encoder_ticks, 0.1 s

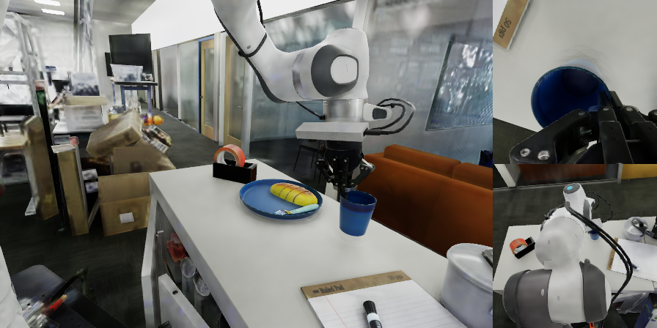R joints -20 22 -10 -107 -5 132 -13, 552 -339 99, -2 -14 -99, 25 96 -14, 5. Camera -36 -402 349, 83 45 -32, 49 -87 5
1820,2299,1934,829,1987,3550,1903,5

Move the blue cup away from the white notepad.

1811,2369,1946,932,2012,3499,1897,0
